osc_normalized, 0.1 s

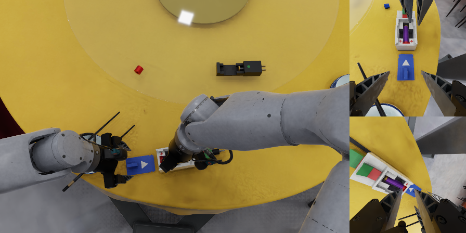R 283 -23 93, -20 32 -93, -76 54 35, 25. L 273 96 51, 11 -49 -86, -97 -23 1, 73. Camera 130 -48 940, 31 3 -95, 8 -100 0

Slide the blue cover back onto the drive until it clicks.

[0.017, -0.014, -0.001, -0.004, 0.054, -0.158, 0.39, 0.000, 0.000, 0.000, 0.000, 0.000, 0.000, -0.79]
